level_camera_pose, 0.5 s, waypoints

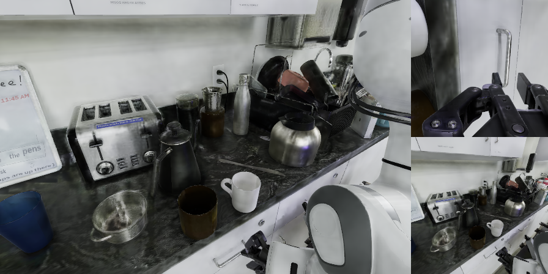R 92 491 269, -37 72 59, 37 70 -62, 26. Camera 434, -1 49 87, 100 3 0
R523623317463572559537570438026

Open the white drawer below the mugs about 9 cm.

R519636323463569562536572441026
